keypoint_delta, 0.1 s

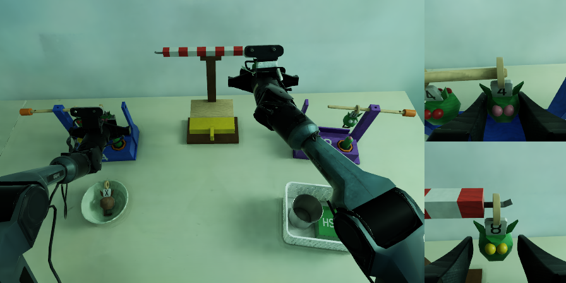R 113 496 554, 1 42 91, 100 -1 -1, 55. L -331 653 528, -9 40 91, 100 7 6, 36. Camera 766, -1 83 56, 100 2 0

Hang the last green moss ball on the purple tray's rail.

R500497502494496500503498501 L496501499494499499508500501
